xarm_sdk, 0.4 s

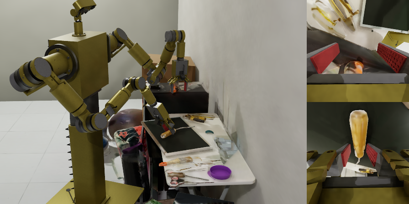R 458 98 45, 31 41 -86, -88 46 -11, 39. L 413 425 156, -2 -1 -100, -70 -71 2, 83. Camera 983 -1618 864, -32 88 -34, 94 34 0
right.set_servo_cartesian([457.9, 98.0, 45.0, -173.0, 30.1, -113.8])
right.set_gripper_position(395)
left.set_servo_cartesian([412.6, 425.0, 156.4, 178.8, 0.5, -44.5])
left.set_gripper_position(850)

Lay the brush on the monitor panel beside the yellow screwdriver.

right.set_servo_cartesian([457.9, 96.9, 64.5, -172.9, 29.8, -113.8])
right.set_gripper_position(580)
left.set_servo_cartesian([410.6, 424.0, 154.4, 178.8, 0.6, -44.5])
